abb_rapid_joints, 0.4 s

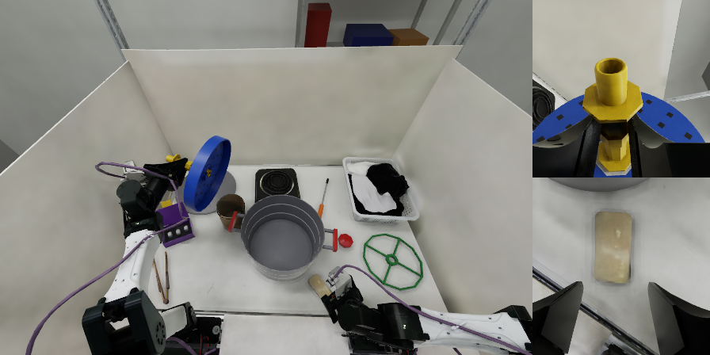R joints 85 30 15 -39 38 34, 102 -165 67, 65 41 -64, 59 -81 8, 68. L joints 20 73 53 26 30 -82, 411 334 378, 98 -17 10, -13 -17 98, 24. Camera -75 35 873, 65 4 -76, 3 -100 -2
T_ROB_R: MoveAbsJ [84.9,30.3,15.5,-39.3,38.1,33.8], vmax, fine, tool0;
T_ROB_R: g_MoveTo 68.1;
T_ROB_L: MoveAbsJ [19.6,72.6,52.9,26.3,29.9,-82.3], vmax, fine, tool0;
T_ROB_L: g_MoveTo 24.1;

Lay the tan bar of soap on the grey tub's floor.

T_ROB_R: MoveAbsJ [79.5,36.4,11.8,-27.2,35.4,29.3], vmax, fine, tool0;
T_ROB_L: g_MoveTo 0.0;
